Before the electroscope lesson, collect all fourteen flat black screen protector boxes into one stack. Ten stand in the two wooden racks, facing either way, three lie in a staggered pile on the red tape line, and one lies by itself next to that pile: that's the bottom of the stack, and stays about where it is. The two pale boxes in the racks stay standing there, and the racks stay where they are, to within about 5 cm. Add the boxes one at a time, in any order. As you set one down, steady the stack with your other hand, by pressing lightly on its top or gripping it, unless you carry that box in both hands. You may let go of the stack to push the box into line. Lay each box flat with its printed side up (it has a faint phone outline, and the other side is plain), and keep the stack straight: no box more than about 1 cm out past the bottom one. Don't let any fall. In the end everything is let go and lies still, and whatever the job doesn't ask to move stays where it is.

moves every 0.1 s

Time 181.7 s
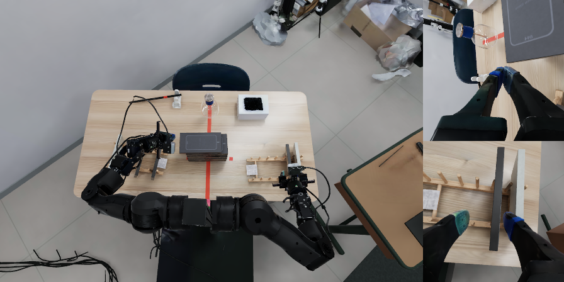C571 R584767307507569572599484505044e574696229 L459751344563561548491567427000e403704272

R501494504505503502500 L500502499493495497500e499495503
R497492507505501502500 L498502501489490494500
R496493507504500502500 L497500503488487493500
R496493507504500502500 L497503501487487492500
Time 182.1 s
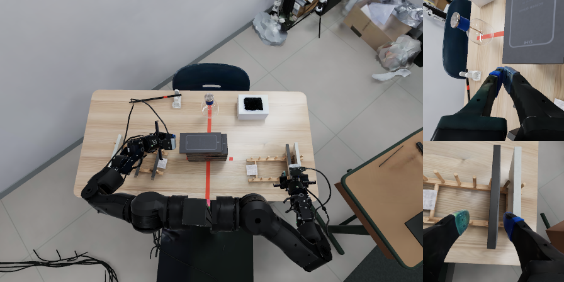C571 R585767306508569572599484504044e573697227 L459751344562563548508556417000e403704273

R496493507505500502500e493508494 L499504500487487492500
R497495505504501502500e492509494 L500506499487488492500
R498497503 L501504499487488491500
R498498502 L500504499487487491500e500497503
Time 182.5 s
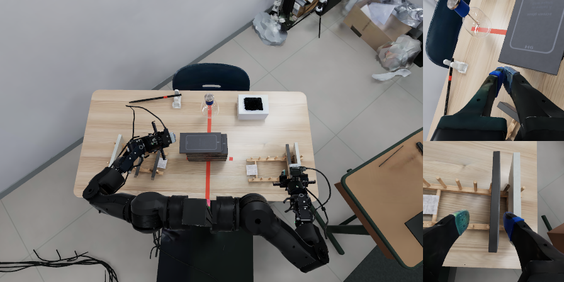C571 R584766308508567574599485503044e571699226 L458753344561564548530537412000e403705273

R499498501 L500504500487487492500e499496504
L498504500487488493500
L497500503488487492500
L499502501488488492500
